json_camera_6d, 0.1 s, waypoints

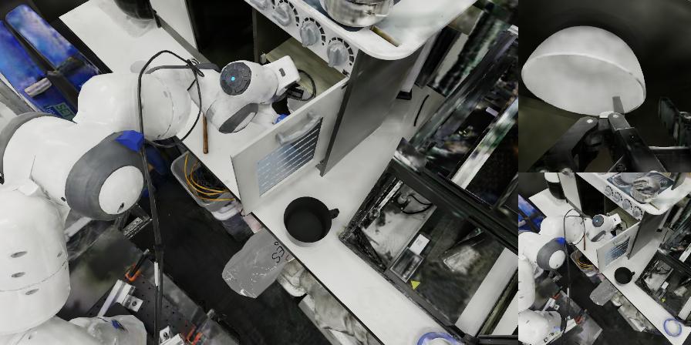R 92 -243 992, 42 -14 90, -87 -36 34, 39. Camera 848, -3 -44 -90
{"arm": {"position": [0.092, -0.243, 0.992], "rotation": [-0.273, 0.923, 0.273, -0.868, -0.358, 0.345], "gripper": 0.039}}

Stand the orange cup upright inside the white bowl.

{"arm": {"position": [0.036, -0.215, 0.931], "rotation": [-0.279, 0.925, 0.257, -0.867, -0.358, 0.346], "gripper": 0.040}}
